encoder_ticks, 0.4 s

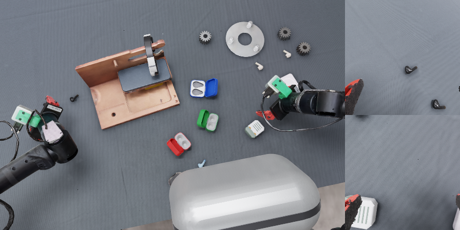R joints 14 111 -48 -43 -54 43, 377 -277 68, 38 29 -88, 54 -84 -5, 98. L joints -15 121 -59 76 86 -128, 485 424 103, 66 41 -63, 70 -65 30, 98. Camera 165 84 1024, 24 -5 -97, -21 -98 0
2206,3315,1502,1558,1438,2532,98,1881,3419,1377,2912,3031,596,98

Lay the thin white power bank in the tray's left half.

2190,3240,1402,1510,1490,2634,99,1881,3419,1377,2912,3031,596,99
